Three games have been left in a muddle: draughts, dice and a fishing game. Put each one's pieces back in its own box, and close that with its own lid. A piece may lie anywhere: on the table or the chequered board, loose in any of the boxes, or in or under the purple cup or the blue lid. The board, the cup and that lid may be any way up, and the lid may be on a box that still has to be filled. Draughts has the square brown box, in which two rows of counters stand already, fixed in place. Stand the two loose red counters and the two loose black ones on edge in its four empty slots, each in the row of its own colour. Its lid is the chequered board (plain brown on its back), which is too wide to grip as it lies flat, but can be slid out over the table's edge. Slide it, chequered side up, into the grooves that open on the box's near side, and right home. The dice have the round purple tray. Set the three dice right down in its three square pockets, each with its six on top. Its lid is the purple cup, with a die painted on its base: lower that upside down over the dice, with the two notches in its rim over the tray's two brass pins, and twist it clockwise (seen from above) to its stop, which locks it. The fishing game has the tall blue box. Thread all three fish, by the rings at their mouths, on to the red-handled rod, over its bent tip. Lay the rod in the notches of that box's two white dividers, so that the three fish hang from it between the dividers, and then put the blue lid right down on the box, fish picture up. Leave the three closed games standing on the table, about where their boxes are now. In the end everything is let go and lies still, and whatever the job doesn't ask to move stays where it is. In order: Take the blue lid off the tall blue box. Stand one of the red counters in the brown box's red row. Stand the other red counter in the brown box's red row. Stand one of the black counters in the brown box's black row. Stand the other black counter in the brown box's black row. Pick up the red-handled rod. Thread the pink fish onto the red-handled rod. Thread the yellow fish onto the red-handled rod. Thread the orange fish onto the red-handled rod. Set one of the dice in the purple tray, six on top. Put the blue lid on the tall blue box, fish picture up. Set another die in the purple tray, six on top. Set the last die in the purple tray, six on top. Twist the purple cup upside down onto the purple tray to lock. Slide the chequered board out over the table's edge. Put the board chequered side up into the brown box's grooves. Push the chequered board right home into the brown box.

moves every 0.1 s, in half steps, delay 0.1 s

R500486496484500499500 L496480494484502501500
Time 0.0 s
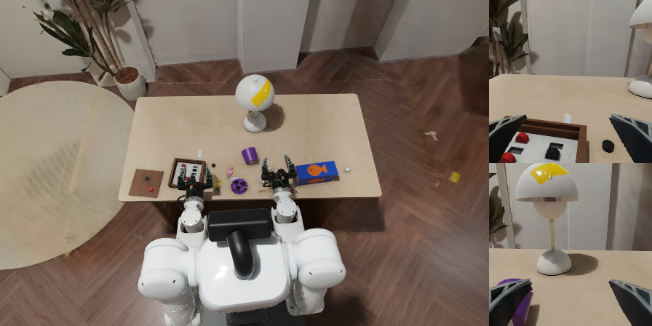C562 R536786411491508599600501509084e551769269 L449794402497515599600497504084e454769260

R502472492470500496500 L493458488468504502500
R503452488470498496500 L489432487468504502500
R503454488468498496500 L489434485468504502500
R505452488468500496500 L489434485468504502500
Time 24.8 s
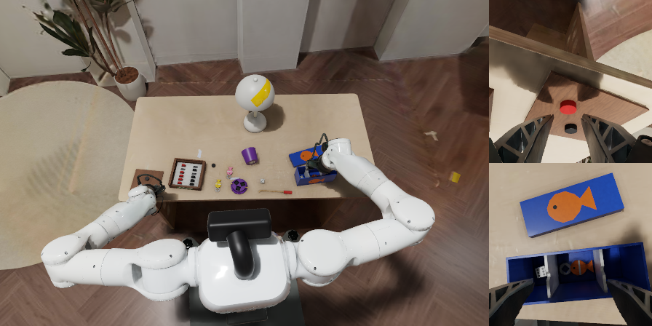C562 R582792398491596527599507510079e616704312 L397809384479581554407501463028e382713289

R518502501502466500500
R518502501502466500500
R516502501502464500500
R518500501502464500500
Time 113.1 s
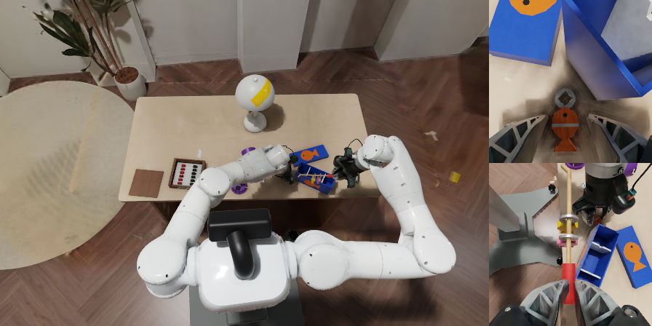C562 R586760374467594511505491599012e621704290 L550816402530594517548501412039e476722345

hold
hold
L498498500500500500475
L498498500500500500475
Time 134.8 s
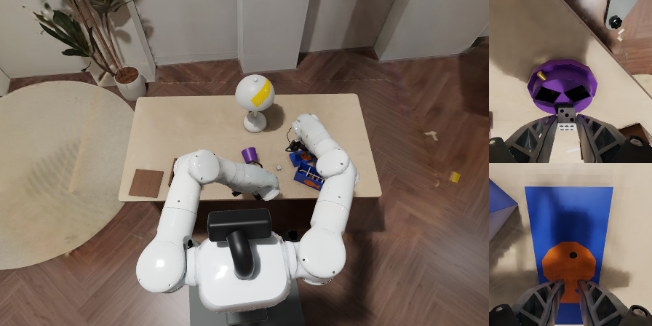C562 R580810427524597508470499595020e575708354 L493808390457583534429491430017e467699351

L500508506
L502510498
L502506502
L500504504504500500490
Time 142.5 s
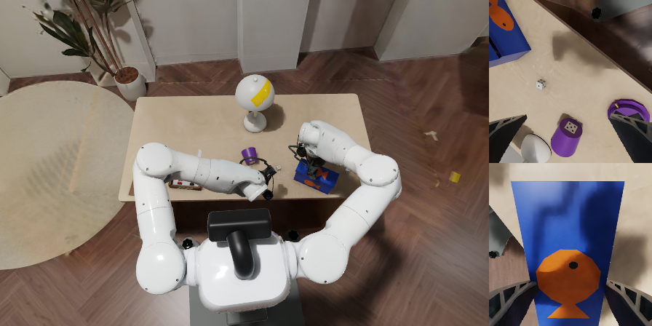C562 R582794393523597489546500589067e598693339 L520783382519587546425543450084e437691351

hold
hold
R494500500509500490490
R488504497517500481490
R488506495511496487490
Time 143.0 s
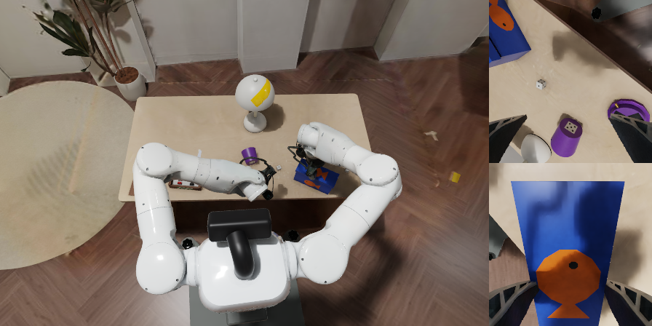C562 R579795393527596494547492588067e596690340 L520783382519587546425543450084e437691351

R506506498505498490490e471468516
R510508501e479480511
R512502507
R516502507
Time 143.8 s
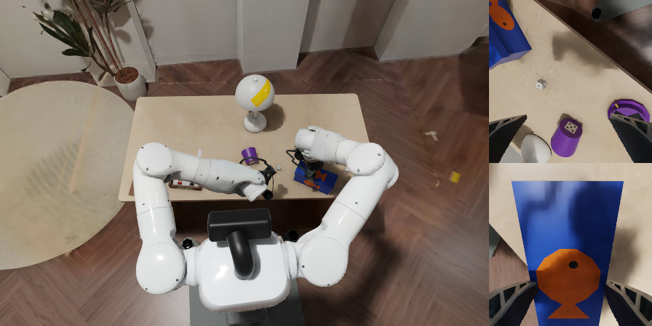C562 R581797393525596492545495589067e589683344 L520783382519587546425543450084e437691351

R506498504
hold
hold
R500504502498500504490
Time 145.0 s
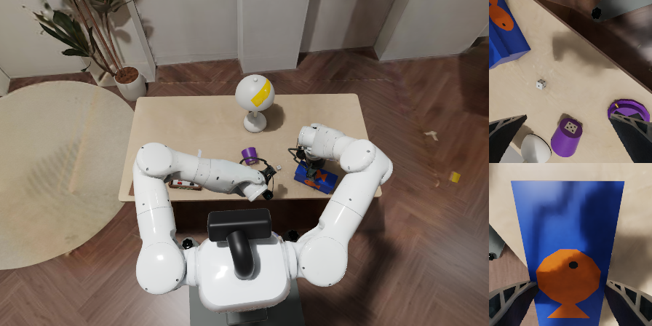C562 R582799394523597489546499589067e586683346 L520783382519587546425543450084e437691351

hold
R500500500500500500514
R500500500500500500509
R500500500500500500505
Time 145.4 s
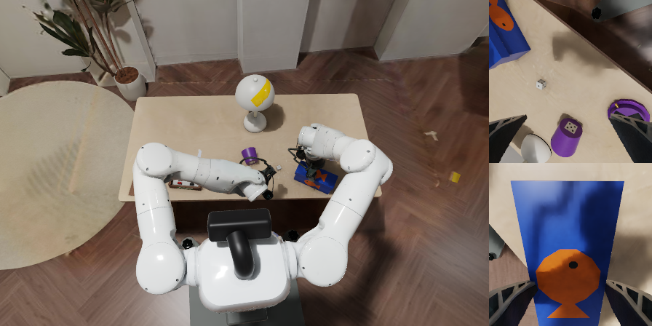C562 R582799394523597489546499589076e586683346 L520783382519587546425543450084e437691351

hold
hold
hold
hold
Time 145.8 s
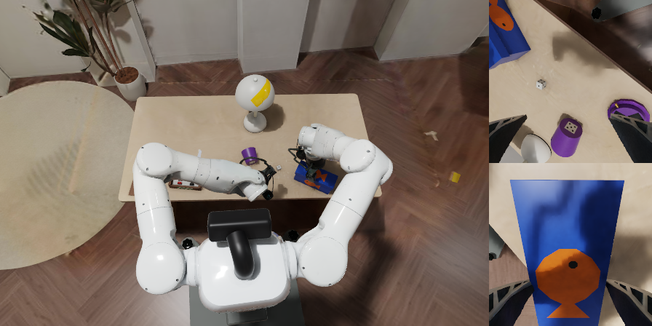C562 R582799394523597490546499589076e586682346 L520783382519587546425543450084e437691351

hold
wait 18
R498472502
R496444504
R525450518500496500500
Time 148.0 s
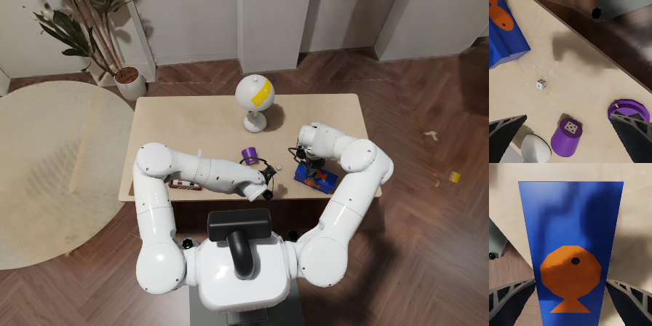C562 R581794394523597489546499589076e586681346 L520783382519587546425543450084e437691351

R555470525
R559486522500498498500
R557498521500496498500
R563510522
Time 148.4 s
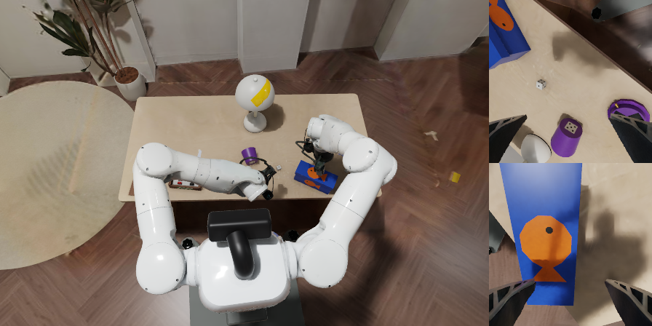C562 R591790399523597490542500591076e586679345 L520783382519587546425543450084e437691351

R567516518500498498500
R567522518500496498500
R569526518
R567528516498498498500
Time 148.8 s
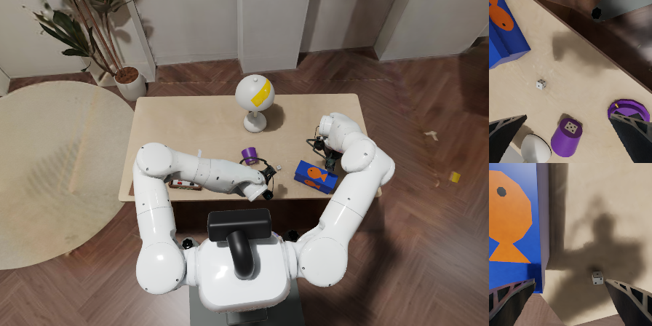C562 R605794404523597491540499592076e586686347 L520783382519587546425543450084e437691351

R565532514498496498500
R559534514
R554532509500498500500
R536524506
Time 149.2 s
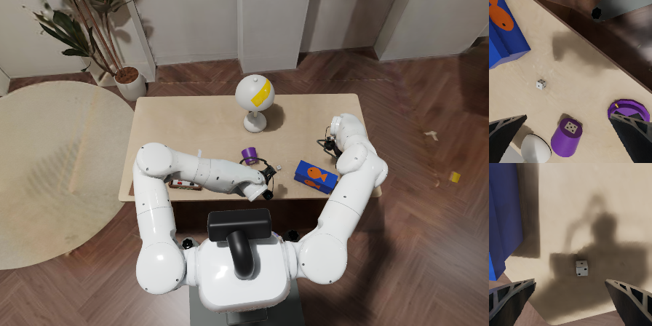C562 R615800407524597491537499593076e586693348 L520783382519587546425543450084e437691351

R524524503
R518526503498498498500
R514528501
R510522499
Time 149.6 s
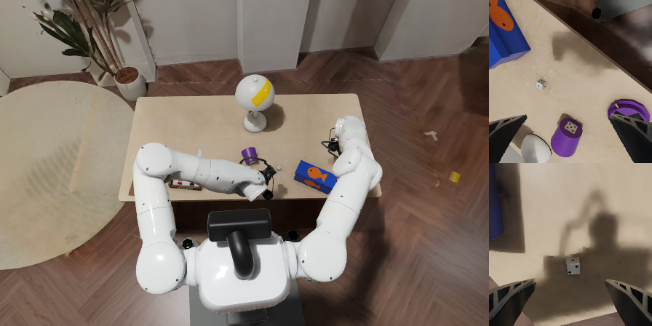C562 R620804408525597491536499593076e585700349 L520783382519587546425543450084e437691351

R508518498
R506516498
R506516498
R508516498
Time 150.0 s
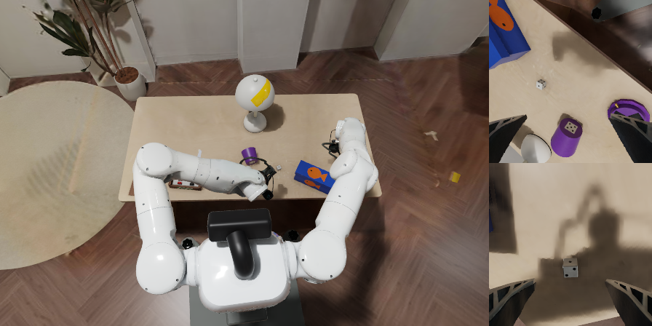C562 R621807408525596491536499593076e584704350 L520783382519587546425543450084e437691351

R506514500500498502500
R504510498
R502504498
hold
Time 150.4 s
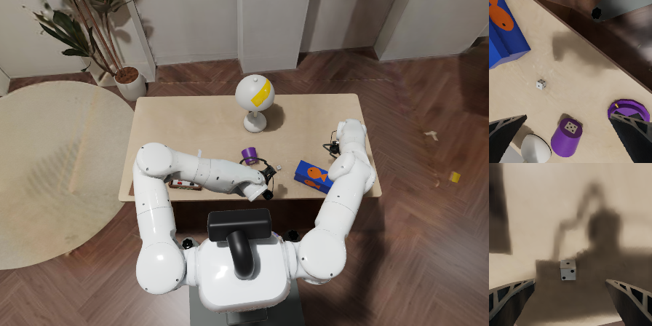C562 R622808408524597492535499594076e584706350 L520783382519587546425543450084e437691351

hold
R498502498
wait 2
R502510496500498500460
R502516496500496500460
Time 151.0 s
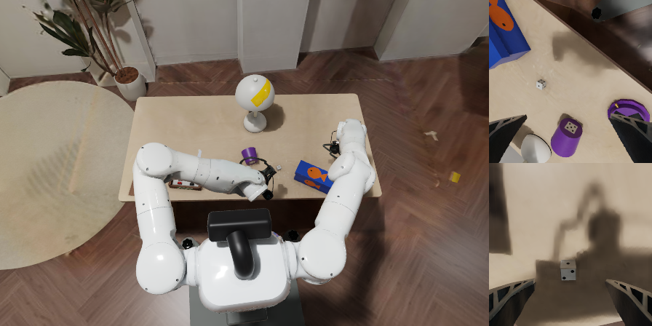C562 R622809408524597492535499594062e584707350 L520783382519587546425543450084e437691351

R502518498500496500468
R504516500500496498487
R502514502
R502514500
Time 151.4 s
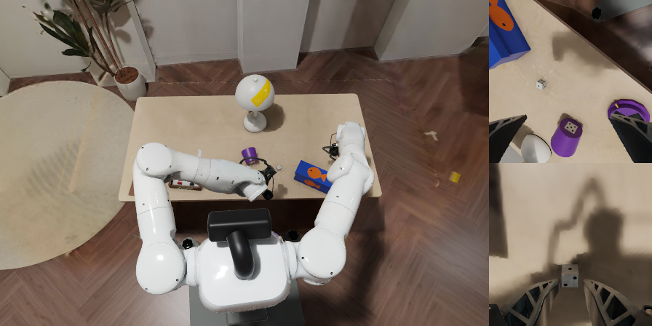C562 R622812407525597492533500595031e583709350 L520783382519587546425543450084e437691351

R502514502
R502508502
hold
hold
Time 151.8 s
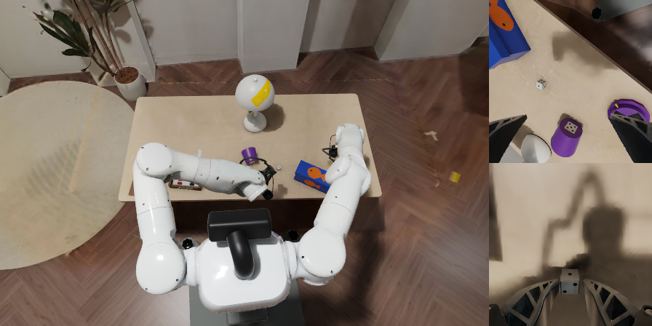C562 R623814408525597492532499595031e583711350 L520783382519587546425543450084e437691351

hold
R500498500500500500478
R500498500500500500478
R500498500500500500488
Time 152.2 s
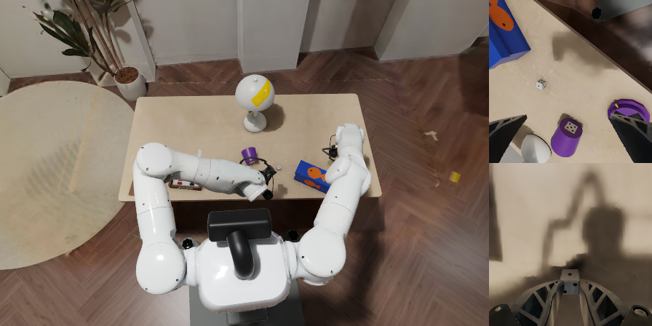C562 R623814408525597492532499595017e583711350 L520783382519587546425543450084e437691351

R500500500500500500492
R502500500500500500493
R502500500500500500493
hold
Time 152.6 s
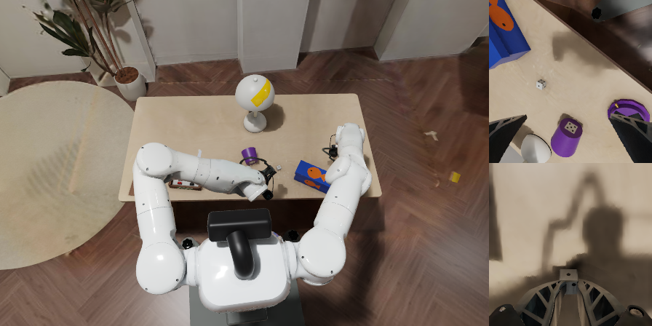C562 R623814408525597492532499595017e583711349 L520783382519587546425543450084e437691351

hold
hold
R498472500504496502490 L492492508492488496460
R498444502506492502490 L481484515483476489460
R490430505516484505490 L477478523479470487464
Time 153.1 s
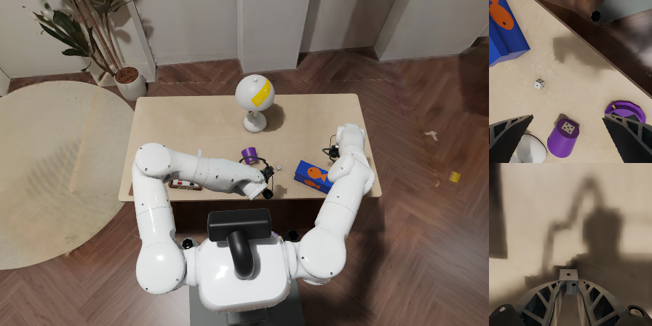C562 R622808408524597497528496596017e588701346 L518781383519590540433542439046e434692350

R478438505521474509490 L477480521477470487483
R462446496521470509490 L479478519477470487494
R454452499522470507490 L477478521477468487500
R444458499522468507490 L479478521479468487500
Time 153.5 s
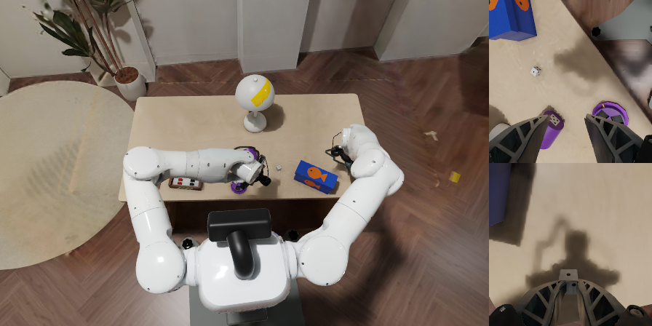C562 R615798408518597516507482598017e597685338 L513777387520594529452535420035e427694348

R442462497522468505490e544458440 L477478521479468487500
R436468494522470503490e540470442 L477478519477470487500e480496493
R432470498524470503490 L477478521477470487500e482492493
R430472498522468501490 L474476527481470489500
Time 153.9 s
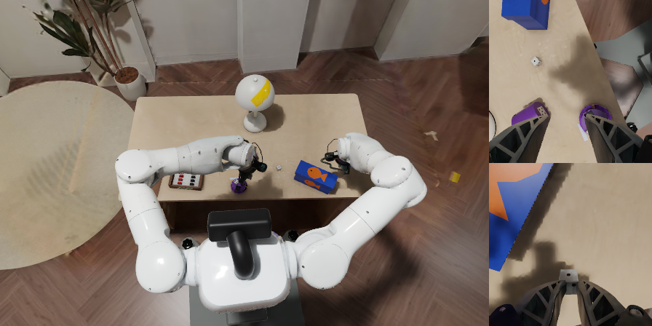C562 R603792407510593535485467593017e603678328 L509773389524596517473523407035e423695347

R432476494522468499490 L474476525479468489500
R430478494522468495490 L477476523477468487500
R428482492520470495490 L477478521477468487500
R426484492520470493490 L475480521479468487500
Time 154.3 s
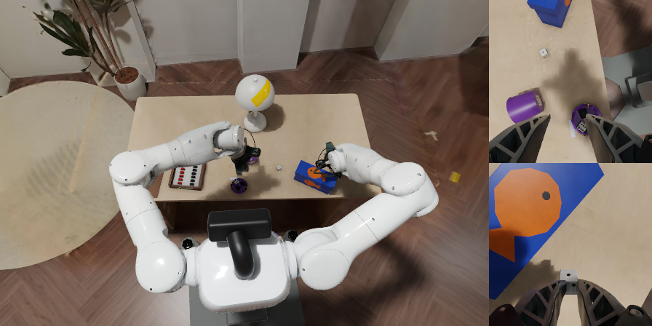C562 R589788407503586551464454581017e606675323 L504768393530595507496509400035e420695345

R428484492522470493490 L477480521479470487500e490492493
R454492493512482497490e504502492 L485488513486482493500e496482498
R456492493512484495490 L481488519488482495500
R440488498519476489490 L479484517481474491500
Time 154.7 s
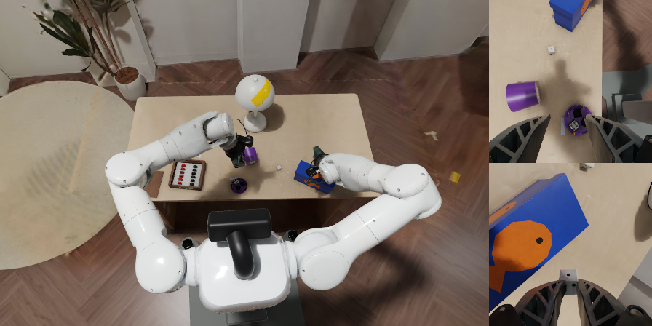C562 R578785406499579561449447568017e606674323 L501765396535593500512496401035e419695344

R450496493510482495490 L483488517488480493500
R452496493512482493490 L485492517488482493500
R440490496521476489490 L483494517481476489500e500488500
R450498491510482493490 L485496517487480491500e502482500
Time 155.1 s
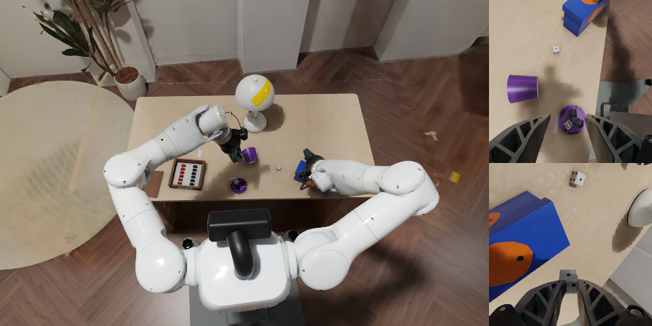C562 R568784405495572569438444554017e604674325 L499763398542591495525483405035e418696344

R452498491512484493490 L495520514492486498500
R438490496521478487490 L516540503488486495500
R449498489513484491490 L514536499490490497500
R448498491513484491490 L506514498
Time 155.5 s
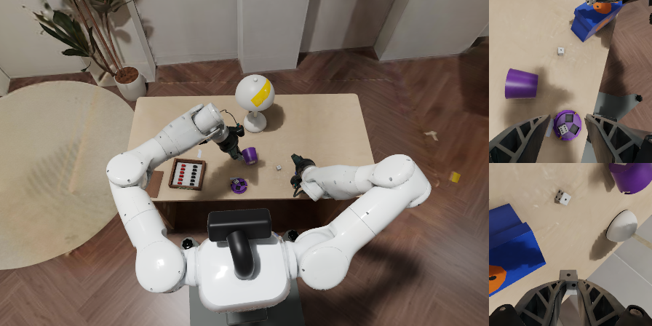C562 R559783404491566575429443542017e600674331 L499769399544589494533477408035e419696345

R436494494521478487490 Le506476500
R450500493513484491490 Le506470500
R452502491513486491490 L496500504
R438492494523482485490e463524542
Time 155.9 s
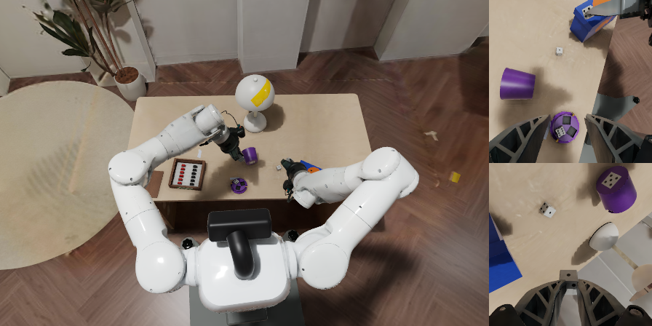C562 R547780404487555583419446523017e594677338 L499769400544589494533478408035e420694345

R449500489515484491490e478520529
R453504489513486491490 Le506472500
R442494497523484485490 Le508468500
R428496492527482486490e545614489 L494500504
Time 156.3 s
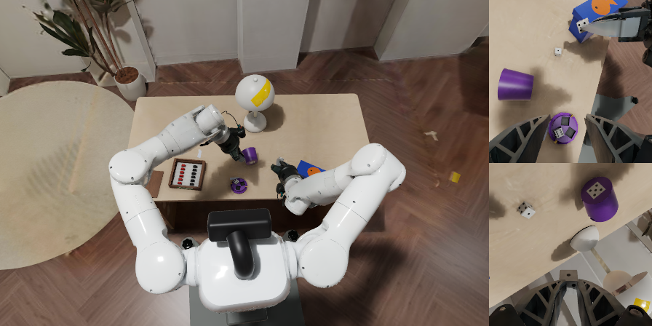C562 R536780402481546587412452506017e593687341 L500769399544589494533477408035e421693345

R430492494533484484490e537626488
R422490493537484482490e506618504
R420490493541486482490e477604519 Le508476498
R420492491541486482490e454590531 Le508472498
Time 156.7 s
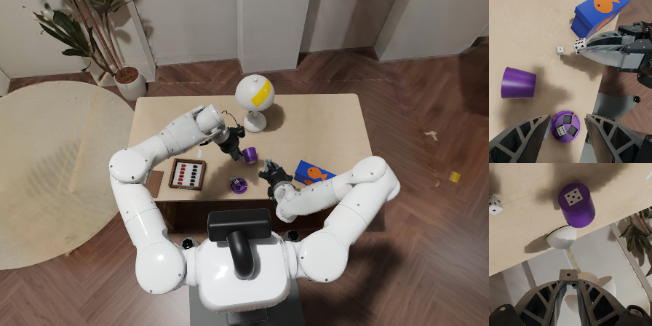C562 R523778402476528593408464487017e594703343 L500769399545589494533477409035e422690345

R420496489539486484490e448582529 L496500502
R450502491521492491490
R466506494514496493490
R462494498521496491490e490556491
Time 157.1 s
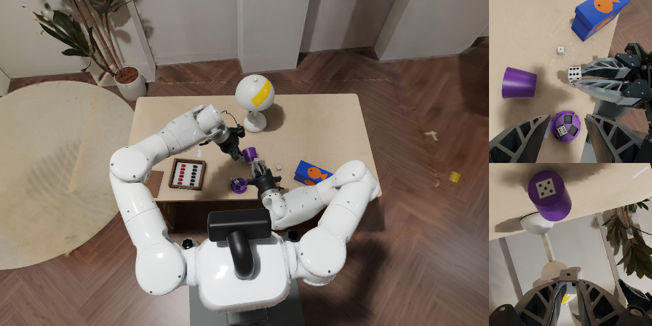C562 R514776401473514595406473477017e589714345 L499769399544589494533477408035e422688345

R460500494519494491490e497564482 Le508478498
R484504497510498497490 Le510476499
R486502499508500496490 L496500504
R480498499510498495490e501538484
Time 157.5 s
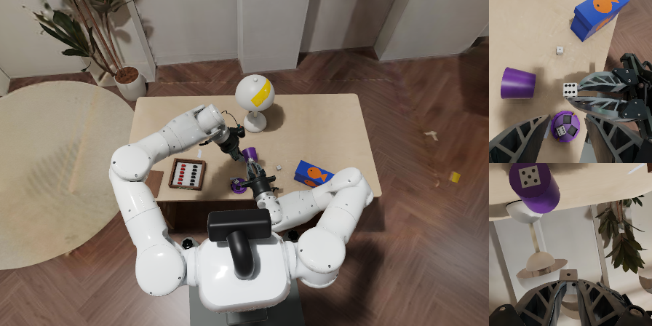C562 R509776400471505595406481472017e588722343 L499769399544589494533477408035e423686345

R478498497510496497490e507544476
R490502497508500498490
R486500497508500496490
R484500499508498496490e501534482 Le508482498
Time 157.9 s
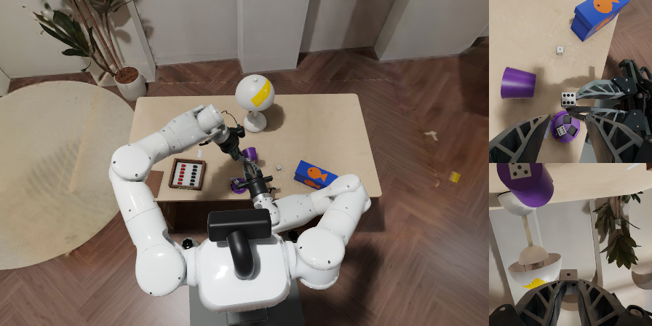C562 R505776399469499595406486469017e588729341 L500769399545589494533477409035e424685345

R484498499510498497490e506538474 Le508482498
R496502500 L496502500
R498502500
R498500500
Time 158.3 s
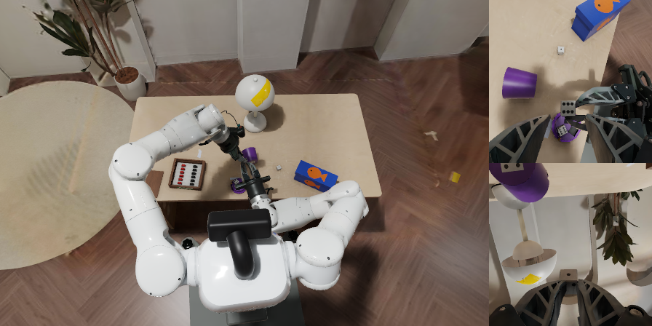C562 R503775399468496595406488468017e587733338 L499769400544589494533477408035e425684345

hold
hold
hold
hold
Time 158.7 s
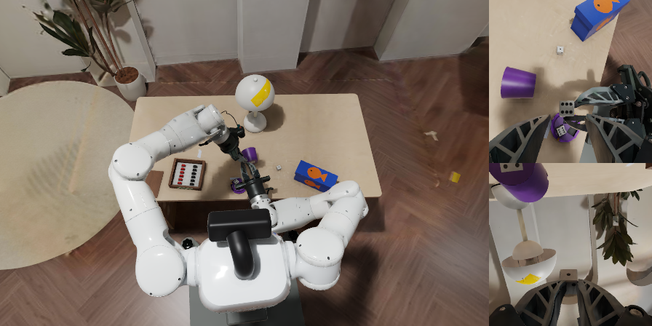C562 R503775399468496595406488468017e587733338 L499769399545589494533477409035e424684345

L506510500506500500500
L510518501510502503500
L512518495508502502500
L510516497508502500500
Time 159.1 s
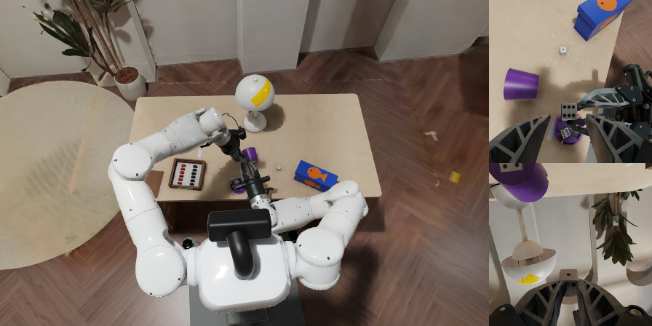C562 R503775399468496595406488468017e587733338 L501772400543590499533484407035e424684345

L510514495
L508514496
L508514500
L510514501e514500505
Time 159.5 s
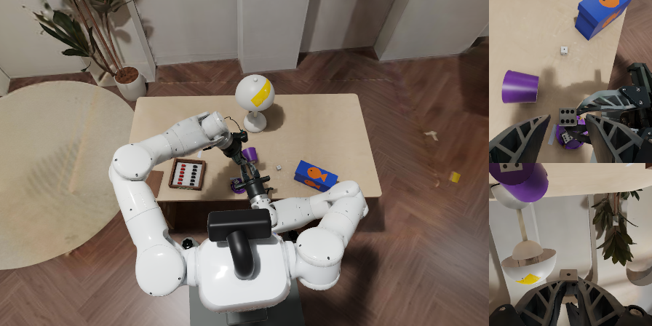C562 R503775399468496595406488468017e587733338 L502774399543590500532485407035e425685346

L506508500e512496505
L498504500
hold
hold
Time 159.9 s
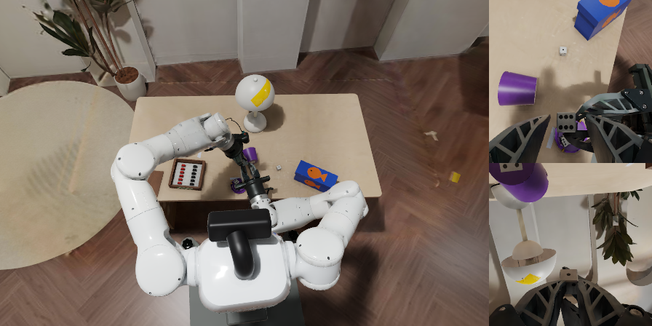C562 R503775399468496595406488468017e587733338 L503775399543590500532484407035e426685346

hold
L500500500500500500474
L500500500500500500474
L500500500500500500486
L500498500500500500492
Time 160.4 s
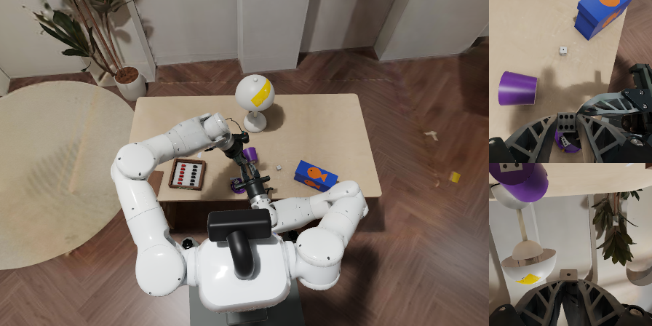C562 R503775399468496595406488468017e587733338 L503775399543590500532485407018e426685346

L500498500500500500492
L500500500500500500492
R500500500500500500518
R500500500500500500518
R500500500500500500513
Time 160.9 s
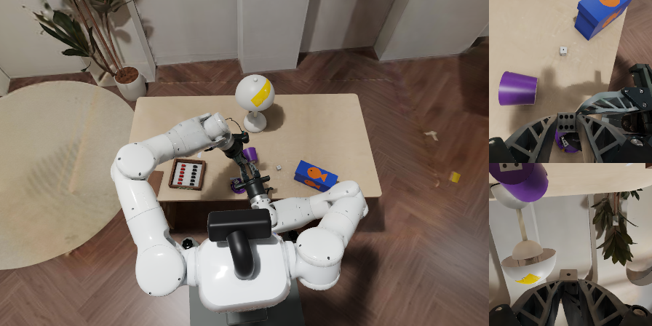C562 R503775399468495595406488468031e587733338 L503775399543590500532485407018e426685346

Re507508488
Re507508488
hold
hold
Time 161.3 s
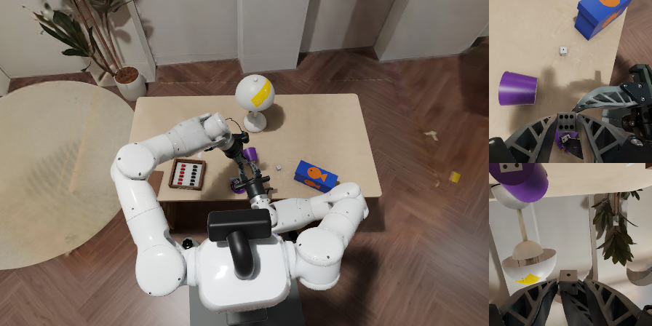C562 R503776399468496595406488468033e588734337 L503775399543590500532485407018e426685346

hold
R507500476 L491512517502502500490
R517502451 L480524537506502498490
R535506456e543510454 L481546513510502499490
R546504475e551502449 L489562475510502499490
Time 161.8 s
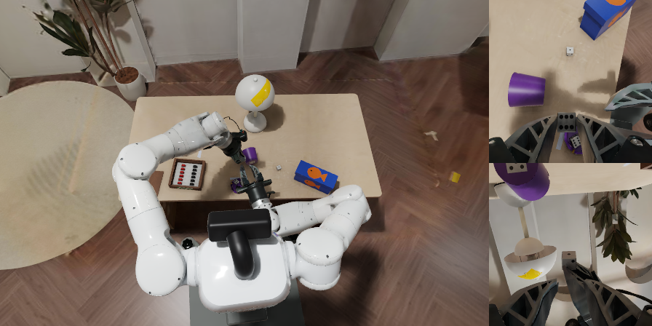C562 R508775393468495595406489468033e593734332 L500781403544589505531490405018e424688346

R555500487 L495566454508504496490
R552496501 L497564454508504496490
R553496513 L499564456508504498490
R551492519e536478470 L501560456508504498490
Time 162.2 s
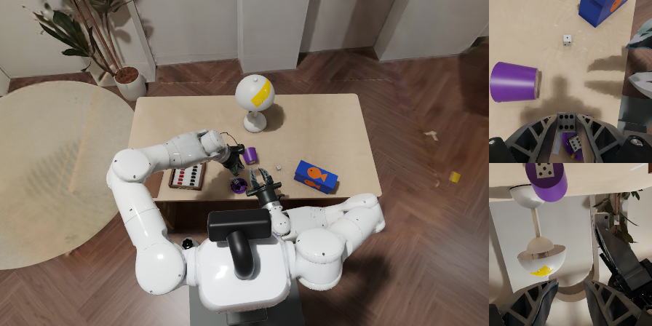C562 R517775393468495595406488468033e600732326 L500791396546588510529496404018e420692345

R537494512e528486472 L498544468506504498490
R532496508 L497536480
R526498508 L499534490504502498490
R524498507 L498534492e494528498
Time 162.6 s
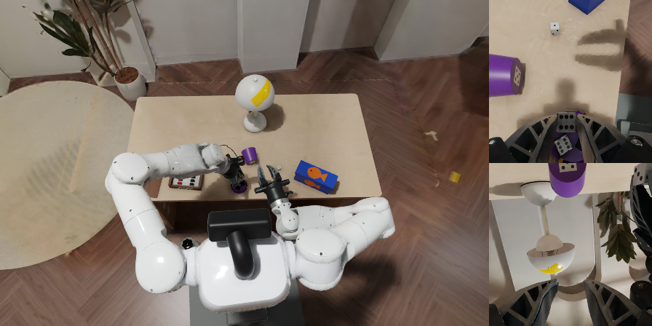C562 R524774395468495595406488468033e605728323 L500799392548587513526500404017e418697344

R520498505 L499528490
R518498505 L500520496502500500490
R514498505 L500516500
R512498505e511500481 L500516498
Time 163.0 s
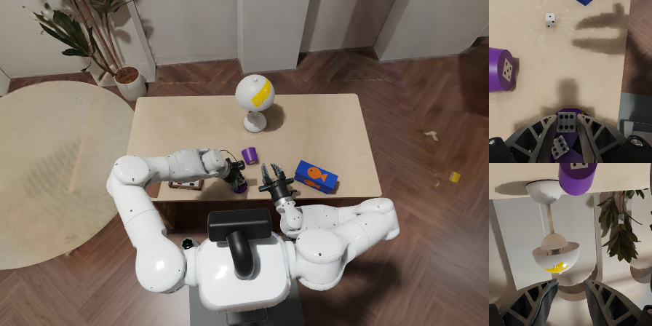C562 R527773396468495595406488468033e607726320 L500804391548587514526501403017e418700344

R512500503e511502481 L498518496502500498490
R516502503 L498518498
R510502503 L496514496
R506500502 L498508500
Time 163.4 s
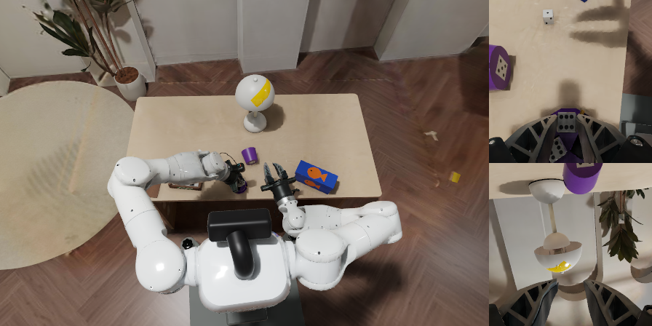C562 R529773397468495595406488468033e608726319 L500806390549586514526501403017e418702344

hold
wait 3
L500508498492504506490
L500516498481508511490
L500510502487504509490
